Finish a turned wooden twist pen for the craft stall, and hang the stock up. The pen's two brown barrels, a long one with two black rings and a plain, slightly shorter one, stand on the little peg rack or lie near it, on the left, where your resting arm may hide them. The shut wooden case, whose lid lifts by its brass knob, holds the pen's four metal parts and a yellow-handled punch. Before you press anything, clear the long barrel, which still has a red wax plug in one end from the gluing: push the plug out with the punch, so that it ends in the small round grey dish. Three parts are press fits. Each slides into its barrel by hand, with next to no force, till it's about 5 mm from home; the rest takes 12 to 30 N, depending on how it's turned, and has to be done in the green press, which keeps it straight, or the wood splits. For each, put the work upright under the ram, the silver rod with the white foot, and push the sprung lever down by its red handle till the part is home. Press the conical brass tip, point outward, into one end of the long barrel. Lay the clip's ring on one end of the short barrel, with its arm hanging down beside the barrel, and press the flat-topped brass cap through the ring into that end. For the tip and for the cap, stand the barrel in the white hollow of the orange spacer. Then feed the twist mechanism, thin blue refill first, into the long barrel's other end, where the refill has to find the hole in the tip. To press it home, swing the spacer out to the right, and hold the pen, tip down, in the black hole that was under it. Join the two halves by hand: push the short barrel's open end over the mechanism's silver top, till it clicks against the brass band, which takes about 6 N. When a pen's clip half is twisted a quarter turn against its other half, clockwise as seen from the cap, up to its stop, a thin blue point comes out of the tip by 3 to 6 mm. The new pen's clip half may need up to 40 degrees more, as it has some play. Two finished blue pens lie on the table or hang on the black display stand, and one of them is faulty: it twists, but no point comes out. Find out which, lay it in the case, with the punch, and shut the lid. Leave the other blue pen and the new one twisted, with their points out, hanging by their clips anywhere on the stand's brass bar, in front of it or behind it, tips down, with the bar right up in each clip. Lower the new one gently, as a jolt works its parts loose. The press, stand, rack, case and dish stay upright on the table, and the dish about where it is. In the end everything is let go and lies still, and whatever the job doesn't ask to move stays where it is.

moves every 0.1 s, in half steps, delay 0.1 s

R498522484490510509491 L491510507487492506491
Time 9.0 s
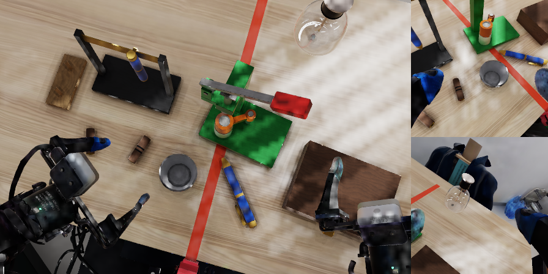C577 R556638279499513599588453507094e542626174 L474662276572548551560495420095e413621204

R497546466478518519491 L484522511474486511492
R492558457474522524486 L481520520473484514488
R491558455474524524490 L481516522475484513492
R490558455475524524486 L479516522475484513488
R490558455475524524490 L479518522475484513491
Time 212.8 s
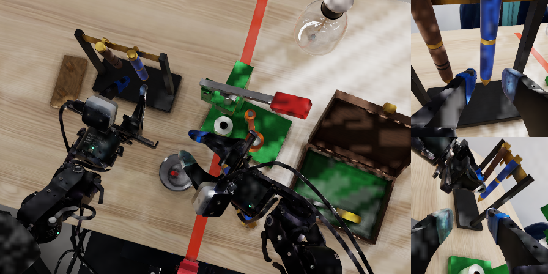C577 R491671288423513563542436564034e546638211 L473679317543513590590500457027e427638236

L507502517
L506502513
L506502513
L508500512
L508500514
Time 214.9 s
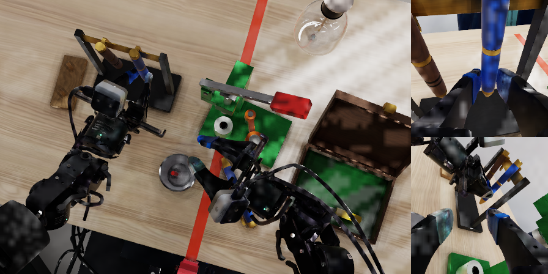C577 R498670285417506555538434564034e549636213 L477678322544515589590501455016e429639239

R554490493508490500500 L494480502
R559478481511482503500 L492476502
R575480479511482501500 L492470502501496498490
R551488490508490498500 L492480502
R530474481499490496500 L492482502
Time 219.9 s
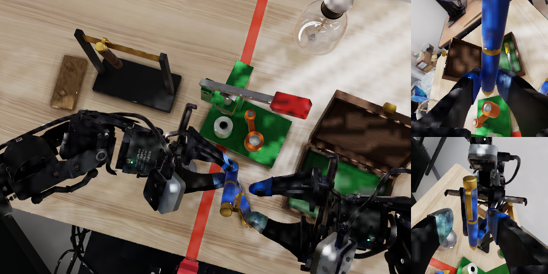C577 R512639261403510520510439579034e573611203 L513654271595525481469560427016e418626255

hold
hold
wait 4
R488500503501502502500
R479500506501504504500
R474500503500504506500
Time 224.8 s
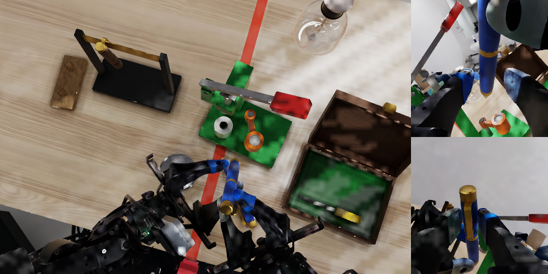C577 R507638265446462575582457538016e558625189 L513652273586476546552546428032e425638230

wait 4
R498502501497488490490 L500504500501512510500
R498502499495476481490 L500504500503524520500
R500500500497470476490 L498502501507532525500
R500500500497470476490 L498498501509534524500
R500500500497470474490 L498498501509534524500
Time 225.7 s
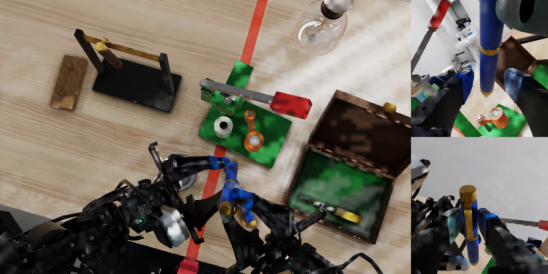C577 R506639264431472566570451552016e563622192 L513653273594487532534552422032e421635235

R500500500497470474490 L498500501509534524500
R500500500497470476490 L498500501509534524500
R500500500495470476490 L499498502509534524500
R502498499495470476490 L499498502509532524500
R502498501497470476490 L499498504511532524500
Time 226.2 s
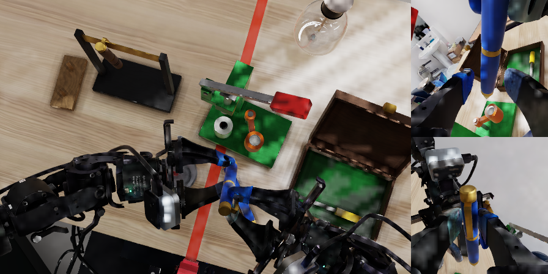C577 R505640263412491546542442570016e568617197 L513654272600506503499559419032e417630246

R503498503499470475490 L499500502509534524500
R503498503497472476490 L497498505509532524500
R504500505497472476490 L498498507509532524500
R503500503497472476490 L499498504509532524500
R504498507501484487490 L502496506506520515500
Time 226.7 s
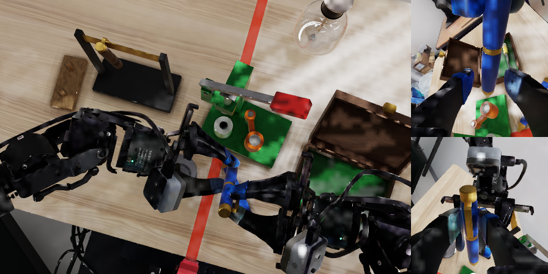C577 R505640262403512520509440580016e571614204 L513654271593528476464559428032e419626256

R502496508 L504492505505508503500
hold
L499504496
L499504496
L499504496
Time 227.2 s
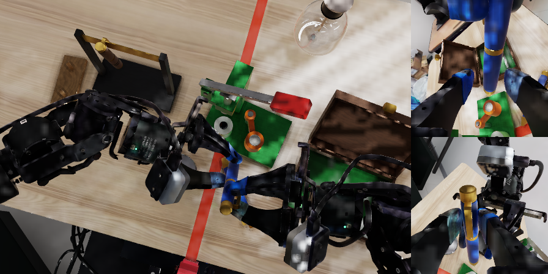C577 R505640263402515515503440580016e571614207 L513653272590532472458560432032e421625260

hold
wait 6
Le498492507
L502500499500500500467e498492507
L499500502501500502467
L497502505501498502480
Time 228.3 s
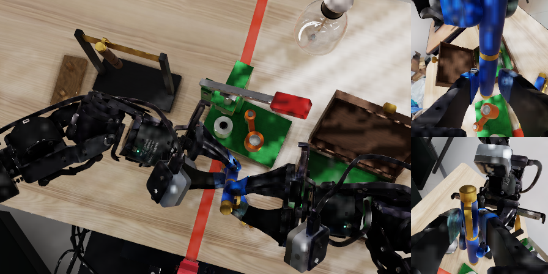C577 R505640263402515515503440580016e571614207 L513654271590532471457560433016e421624260

L499502502500498500484
L498502501501498502484
L499502502501500502484
hold
hold
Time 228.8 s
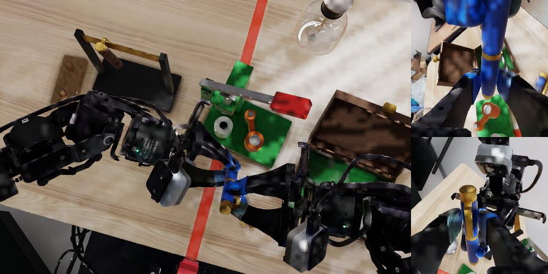C577 R505640263402515515503439580016e571614206 L513653271590532471457560432016e420624260

R499500498502510506490 L501500502498488492490
R500498500502520514490 L501500504496478485490
R501498498501514512490 L497502497495484489490
R501498496500504506490 L497502497496494495490
R502494499
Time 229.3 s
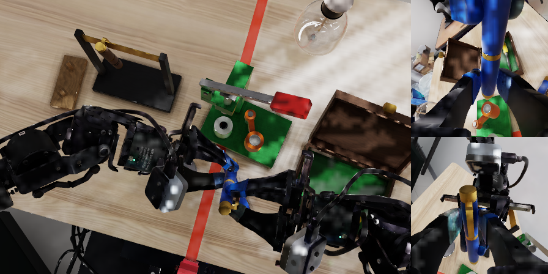C577 R505641263403510523513439578016e571614204 L513654271594527478466560428016e419625257

R502494501 L501496504
R502494501 L501496502
R501494502 L501496502
R501494502 L501498502
R501496502
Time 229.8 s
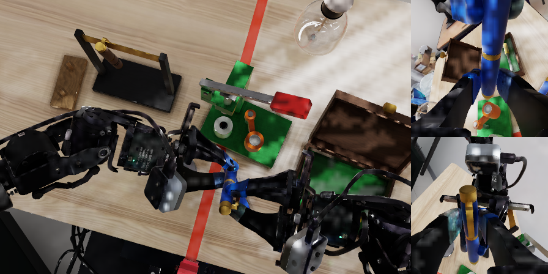C577 R505640263403509523513439578016e571614204 L513654271594526479467561428016e419625257

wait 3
R500498500502508506506
R501498502503514510500
R500498500501518512514
R499502498501516512507
R497506497501516512507
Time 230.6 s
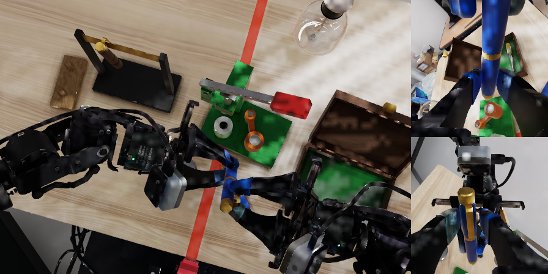C577 R506639264406501533526438574023e570614201 L513653272595525480468561427016e419625257

R497508497499516511500 L501498496
R497510497497508505500 L501498496e499492511
R495510495 Le499492511
R510510491
R525510485 L502496501
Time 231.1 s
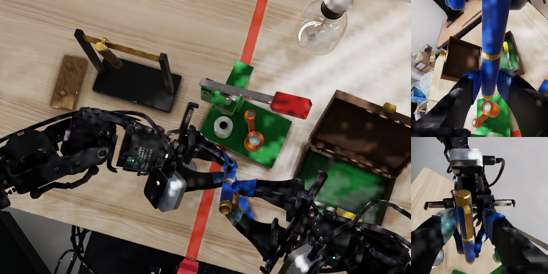C577 R506638263409493540536440571027e570614198 L513654271594526479467560427016e418624257

R537516483497502497500 L490502515495486495490
R539522485492506494500 L477506527490472493490
R528540488479514493500 L465514533483466492490
R516556491471520492500 L465516531483466492490
R504562491466522491500 L465514533485464492490
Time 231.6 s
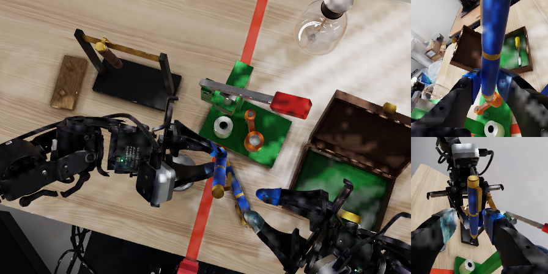C577 R515643262414498550543446572027e571610195 L508655278598519497487556418016e415624253

R499558490465522493500 L465516533483464492490
R497558488465520493500 L465516531483464492490
R497558488465520493500 L465516533485464492490
R495556489465520495505 L465516533485464492490
R495556489465520495505 L465516533483464492490
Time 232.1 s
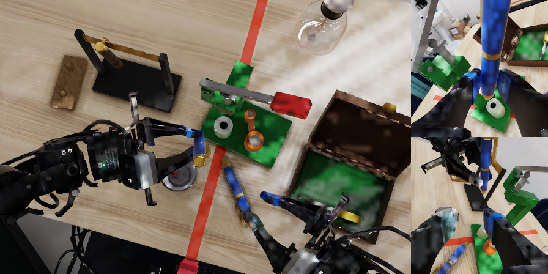C577 R516653263425516565556462574028e571609193 L501657286597513522514546412016e412624248

R495556489467522495505 L465514531483466490490
R493554490467522495500 L465514531485466490490
R490554488466520497500 L465514533485464492490
R490552488468520497500 L467514532485464492490
R491552490468520497500 L469514531485466490490
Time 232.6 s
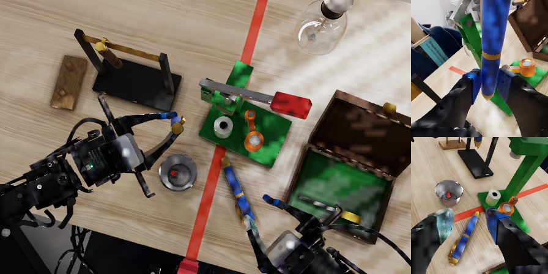C577 R518666263442538572570478568033e570610191 L492660294586511549544533416016e411625243

R490552488468520497500 L469514531485466490490
R491552490468520497500e478530488 L467514532485464490490
R491552490468520497500e474534489 L469512531485464490490
R492548494470522496500 L469514530485464490490
R492548494470522496500 L469512531485464490490
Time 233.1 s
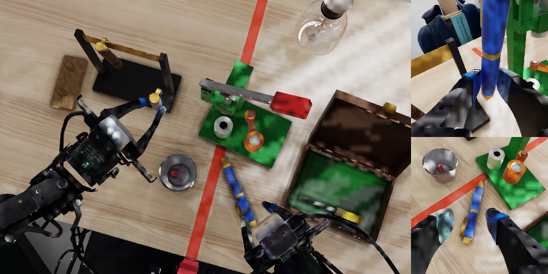C577 R519680262462561569584493553033e565617189 L483664304567512573572516432016e413628238

R493546496470522498500 L469512531485466490490
R493546498470522496500 L469512531487466489490e521520478
R492552502478514496500 L471512531487466491490e524522481
R489550505489506499500 L477512527487470491490
R492548500493502498500 L484508523490478493490
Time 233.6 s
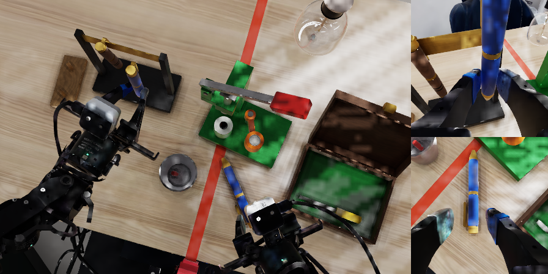C577 R519690262474574562592500539033e560624190 L476666311547517587587505452016e416632235

R491530496 L495504526495486495490
R491512496 L501502527497492497490
R491504496 L506498528499494496490
R492504494 L503498520
R492506494 L507498517
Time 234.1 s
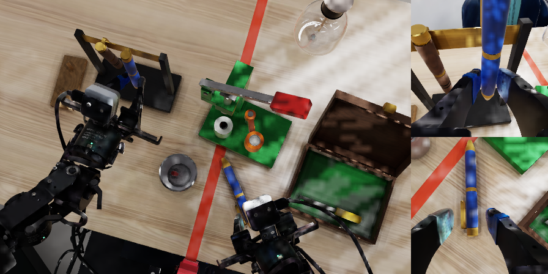C577 R519694263476576561593501536033e558627191 L475668316539520590592500460016e419634235

R492506494498494501500 L507498517
R495504495 L509498518
L509498516
L510500514
L508498508
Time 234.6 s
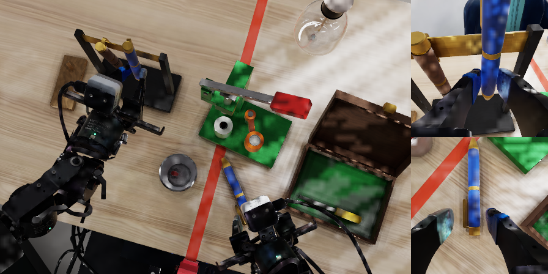C577 R519695262475576560592501538033e558627191 L475668320538520590592500461016e421635237

L505498505
L504498501
L504498501
L504498501
L504500501
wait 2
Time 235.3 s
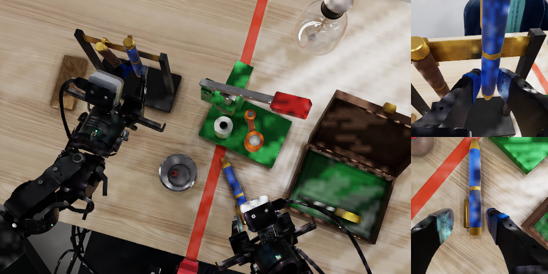C577 R518695262474576560592501539033e558627191 L476668321538520590592500461016e421635238

hold
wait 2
L502502501500510500490
L503504503500518500490
L498504507501520502490
L494504510501520504490
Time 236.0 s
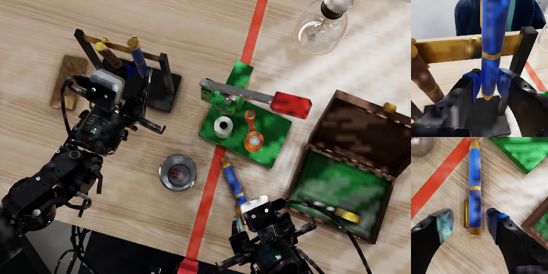C577 R518695262474576560592501539033e558627191 L477669321547520586588499452016e421634239

L494502508501512502490
L493500506
L497504503
L497510503
L497510503
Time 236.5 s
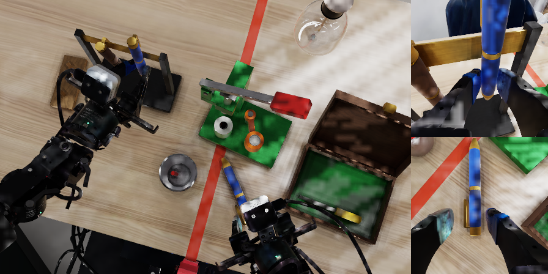C577 R518695262474576560592501539033e558627191 L477670321552520583585499447016e420633241

L499510502
L501512502
L500512500
L500512500
L501512502502500499490
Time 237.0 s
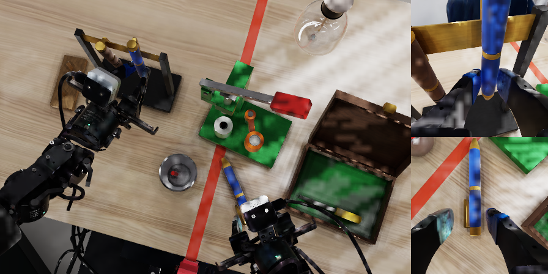C577 R518695262474576560592501539033e558627191 L477673321551520584585499448016e421634242

L501512502
L501512502502500499490
L501512502
L501512502
L499512502
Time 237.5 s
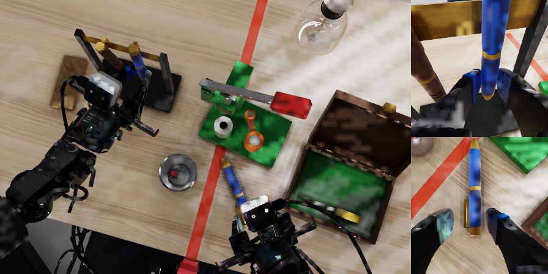C577 R518695262474576560592501539033e558627191 L477676321551519584585500448016e423635242

L499512502502500499490
L499508502
L499508502
L498510501
L498514501
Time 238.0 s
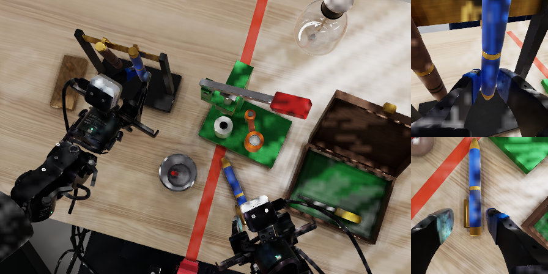C577 R518695262474576560592501539033e558627191 L476679322551518584585500448016e425636243

L498514501
L500508500
L500506500
hold
hold
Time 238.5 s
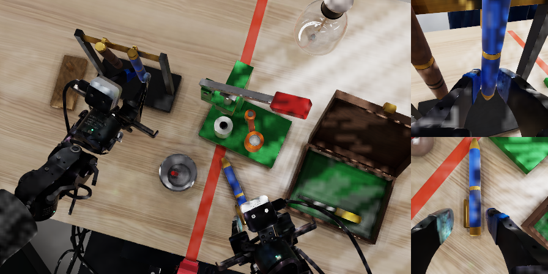C577 R518695262474576560592501539033e558627191 L476680322551517584585500448016e427637243

L499504498
L499504498
hold
hold
L500500500
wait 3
L498504499
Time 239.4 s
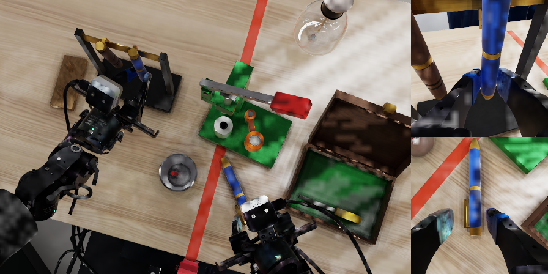C577 R518695262474576560592501539033e557627192 L476680322551517584585499448016e427637243

R499514502 L498502501500494500490
R499524502499498498500 L496500501502490499490
R497526503 L498500501499488498490
R497518503 L499500498499490498490
R497514503 L499502498499490498490
R497514503 L499502498499490498490
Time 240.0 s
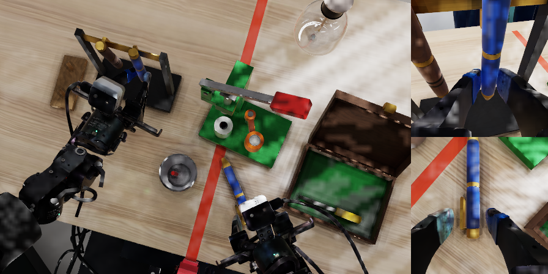C577 R519700262475577559592500539033e556629193 L476680322546517587589500454016e428637242

R495516504 L502500499499490498490
R495516504 L499500498499490498490
R495512504 L499500498499492498490
R496506501 L499502498499488498490
L498502501499482498490
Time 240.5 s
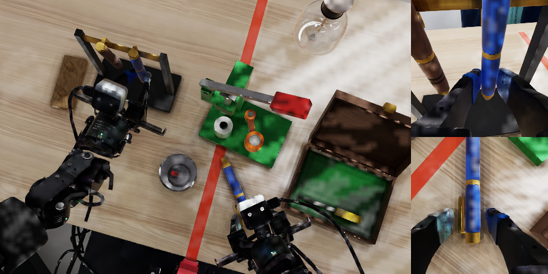C577 R518703263475577559592500539033e554630194 L475680322539517591592501461016e429638241

R498500501500500500466 L500500500499486498490
R498500501500500500466 L501500498499494498490
R498500501500500500477
R498500501500500500477
R498500501500500500477
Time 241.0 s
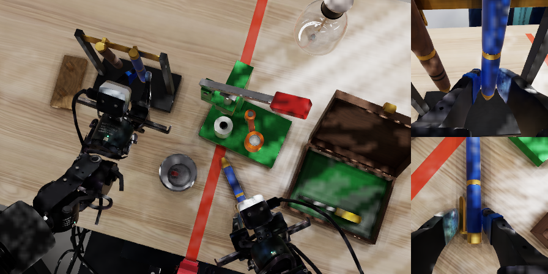C577 R518703263475577559592500540024e555630194 L475680322533517593594500466016e431639240

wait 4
R500478500 L500500500500500500514
R502458499
R506442500
R512442497 L501496502502500499491
R536448496508492498490 L501496502
R558456492512482499490 L501496502502500499504
